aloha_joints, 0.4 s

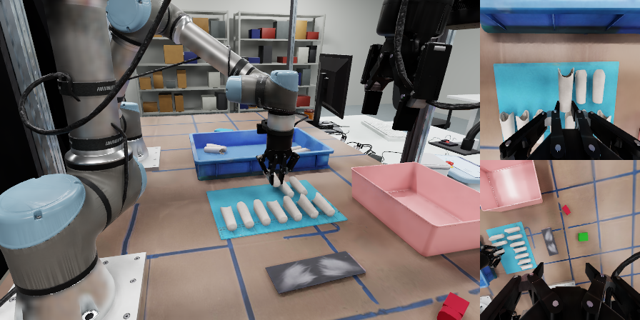R joints 65 -89 86 -83 -91 -13, 496 -461 350, -7 1 -100, -21 -98 0, 87. L joints -121 -121 -90 -60 92 -122, 494 -62 67, 0 4 -100, 100 2 0, 26. Camera 213 -791 448, 20 90 -37, 98 -22 1
[-2.107, -2.112, -1.578, -1.040, 1.613, -2.130, 0.30, 1.137, -1.553, 1.496, -1.456, -1.583, -0.228, 0.99]

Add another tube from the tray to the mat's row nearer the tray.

[-2.107, -2.126, -1.579, -1.028, 1.609, -2.142, 0.00, 1.137, -1.553, 1.496, -1.456, -1.583, -0.228, 1.00]
